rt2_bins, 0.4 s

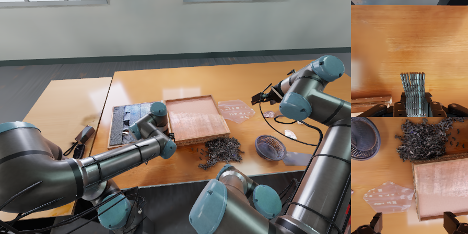R 375 -365 412, 46 4 -89, 0 100 4, 87. L 355 120 118, -1 0 -100, -5 100 0, 28. Camera -118 69 925, 64 -3 -76, -6 -100 -1

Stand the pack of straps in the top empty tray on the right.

0 128 128 128 128 128 128 1 141 115 128 128 128 129 255
